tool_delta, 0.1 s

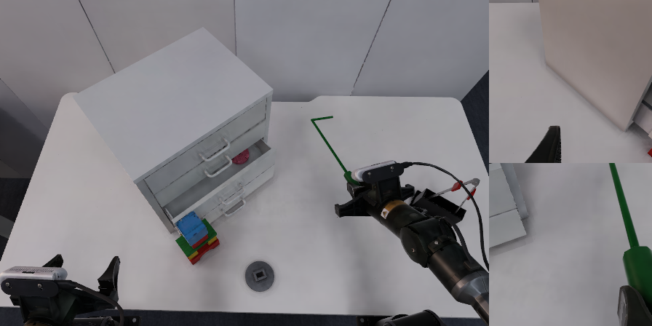R 245 663 303, -20 67 72, 96 -1 28, 19. L -289 599 122, 4 51 86, 100 -1 -3, 99. Camera 892, -1 88 48, 100 1 0

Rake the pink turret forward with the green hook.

R500519538495504503481 L500500500500500500500
